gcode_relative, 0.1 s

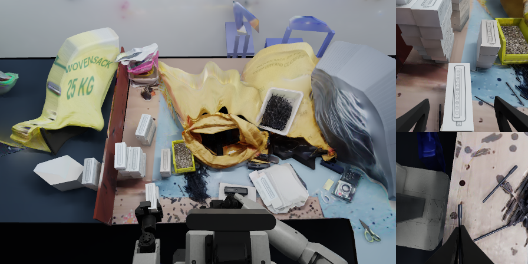R 305 16 48, -8 49 -87, 99 15 0, 3. L 337 298 170, 87 12 -47, 14 -99 0, 72. Camera 55 57 1388, 47 1 -88, 0 -100 -1

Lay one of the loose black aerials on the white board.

T1 G91 G1 X7.0 Y-12.7 Z1.1 A0.1 B0.1 C-0.2 S0.0
T2 G91 G1 X0.0 Y0.0 Z0.0 A0.0 B0.0 C0.0 S73.1
